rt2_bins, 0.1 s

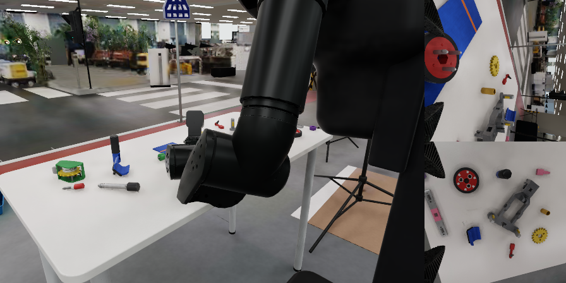R 389 -512 261, 31 26 -91, 95 -15 28, 95. L 432 8 39, 62 -73 -29, -76 -65 2, 93. Camera -232 644 403, 65 -68 -34, -72 -70 0

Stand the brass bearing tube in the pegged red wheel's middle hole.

0 128 128 128 128 128 128 0 132 117 131 130 130 121 111
